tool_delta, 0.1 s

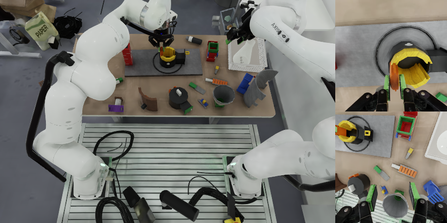R 317 707 691, -28 93 23, 95 23 22, 55. L -19 882 802, 0 100 0, 100 0 4, 16. Camera 1009, 2 91 43, 100 -2 0

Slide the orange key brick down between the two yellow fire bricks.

R500500500500500500499 L501500508500500500484
